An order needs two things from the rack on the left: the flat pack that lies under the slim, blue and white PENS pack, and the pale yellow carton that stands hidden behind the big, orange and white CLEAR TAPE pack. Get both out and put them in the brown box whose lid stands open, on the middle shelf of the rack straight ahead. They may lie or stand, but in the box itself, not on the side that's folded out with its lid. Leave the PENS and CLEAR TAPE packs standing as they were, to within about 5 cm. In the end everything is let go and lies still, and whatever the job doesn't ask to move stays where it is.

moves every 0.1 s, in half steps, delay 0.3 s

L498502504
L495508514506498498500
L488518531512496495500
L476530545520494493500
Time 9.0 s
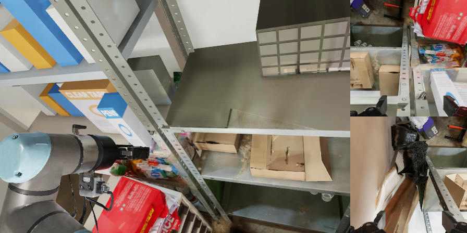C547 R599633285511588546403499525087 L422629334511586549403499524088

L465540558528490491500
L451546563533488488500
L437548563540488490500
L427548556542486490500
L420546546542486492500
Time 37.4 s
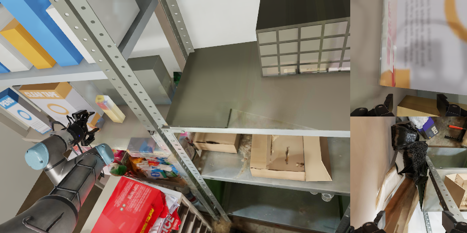C547 R599633285511588546403499525087 L345667410512554584516416552071

L511484477472500507500
L511480473466500510500
L510474471459500512500
L510468469453500515500
L509474475462502510500
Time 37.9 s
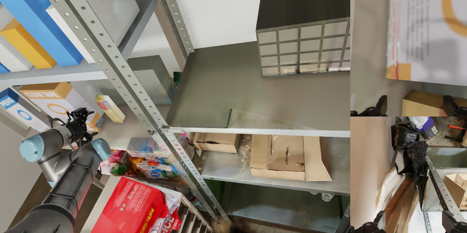C547 R599633285511588546403499525087 L346666406510565576518424563087

L505480482472502507500
L503486490484502505500
L502492494492500502500
L502494498
L500496498
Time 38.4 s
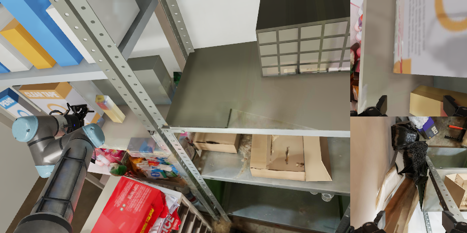C547 R599633285511588546403499525087 L348662402506579561522439576087

hold
hold
hold
hold
hold
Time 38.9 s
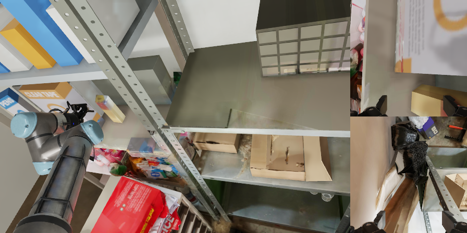C547 R599633285511588546403499525087 L348662402505581559523442578087

L506504500498502498500
L524516495492506494500
L549530483481510487500
L578546470469516478500
L606558454456520468500
L631564437448522461500
L646560422440524457500
L655550408435524453500
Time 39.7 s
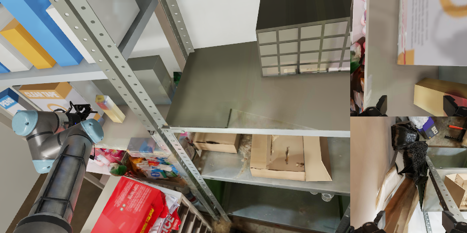C547 R599633285511588546403499525087 L353664400511584553523446581087

L657536399435522451500
L649520398437518453500
L633506403444514457500
L612498416452510465500
L583494435463508474500
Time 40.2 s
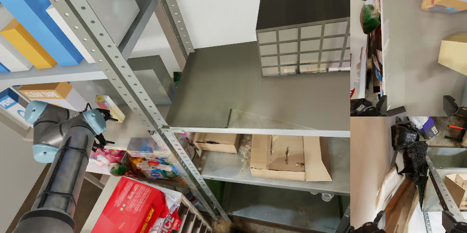C547 R599633285511588546403499525087 L374672388536590524523467591087

L554496459475504483500
L531498476485504491500
L515500487492502494500
L508502494
L504502498
